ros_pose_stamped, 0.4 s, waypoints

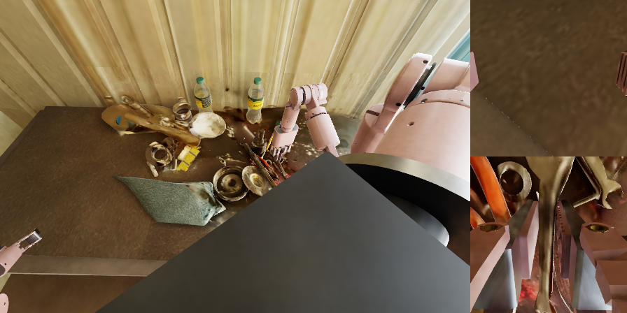R 364 -487 52, 0 1 -100, -31 -95 -1, 12. L 586 435 97, 76 -1 -65, 2 -100 4, 81. Base. Head -35 54. Camera 52 -36 791, 47 -33 -82, -58 -81 0
right_pose: {position: {x: 0.3636, y: -0.4875, z: 0.0525}, orientation: {x: -0.987, y: 0.158, z: 0.003, w: 0.003}}
right_gripper: {position: 0.0121}
left_pose: {position: {x: 0.5857, y: 0.4351, z: 0.0970}, orientation: {x: 0.909, y: 0.016, z: 0.416, w: 0.014}}
left_gripper: {position: 0.0814}
base: {forward: 0.0000, left: 0.0000, turn_left: 0.000}
head: {pan: -0.619, tilt: 0.949}

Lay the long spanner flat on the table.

right_pose: {position: {x: 0.3595, y: -0.4997, z: 0.0751}, orientation: {x: -0.987, y: 0.159, z: 0.001, w: 0.002}}
right_gripper: {position: 0.0071}
left_pose: {position: {x: 0.5859, y: 0.4348, z: 0.0972}, orientation: {x: 0.909, y: 0.016, z: 0.417, w: 0.014}}
base: {forward: -0.0001, left: 0.0000, turn_left: 0.000}
head: {pan: -0.616, tilt: 0.947}
